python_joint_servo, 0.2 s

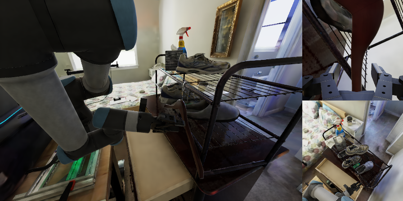R joints -251 -31 140 -267 -34 -80, 451 -269 176, 95 -22 -22, 8 -51 86, 49. Camera 283 -555 442, 21 88 -43, 97 -26 -5
arm.servo_j([-4.377, -0.544, 2.448, -4.658, -0.598, -1.396])
arm.gripper.move(0.049)

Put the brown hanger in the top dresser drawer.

arm.servo_j([-4.339, -0.556, 2.408, -4.634, -0.635, -1.370])
